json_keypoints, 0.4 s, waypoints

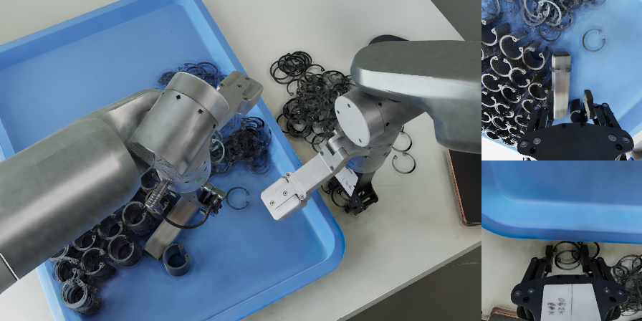R 414 -178 10, 2 1 -100, 97 26 2, 34. L 438 34 85, 16 -2 -99, -73 -68 -11, 38. Camera 134 57 801, 42 -12 -90, -28 -96 0
{"right": {"points": [411.0, -178.4, 130.3, 387.7, -184.5, 9.7, 439.4, -170.7, 10.9]}, "left": {"points": [418.7, 36.6, 203.5, 417.3, 14.6, 82.0, 459.5, 53.7, 88.2]}}

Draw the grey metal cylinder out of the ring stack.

{"right": {"points": [411.7, -178.5, 130.3, 394.0, -182.8, 10.0, 433.1, -172.0, 10.7]}, "left": {"points": [436.0, 22.2, 181.0, 428.5, 14.2, 58.1, 471.7, 52.0, 66.7]}}
